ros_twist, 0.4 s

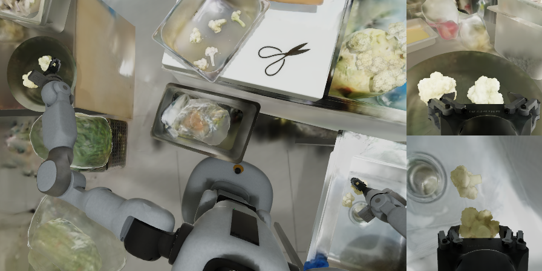R 286 -502 -231, 16 -7 -98, 36 93 -1, 71. L 322 994 -62, 31 76 -57, 93 -38 0, 100. Camera 285 103 1019, -2 11 -99, 33 -94 -11

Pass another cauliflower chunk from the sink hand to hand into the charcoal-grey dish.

right_twist: {linear: {x: -0.004, y: -0.001, z: 0.085}, angular: {x: 0.00, y: -0.01, z: 0.00}}
right_gripper: {position: 0.062}
left_twist: {linear: {x: -0.013, y: -0.041, z: 0.044}, angular: {x: 0.00, y: 0.00, z: -0.01}}
left_gripper: {position: 0.101}
